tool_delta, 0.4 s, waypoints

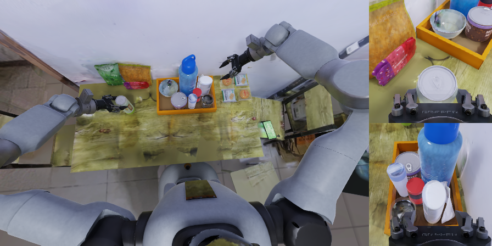R 201 723 471, -58 82 0, -1 0 100, 69. L -348 820 338, 50 77 39, 62 0 -79, 64. Camera 957, 0 97 26, 100 -1 0

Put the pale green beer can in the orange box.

R500500500500500500499 L640581541514501484473
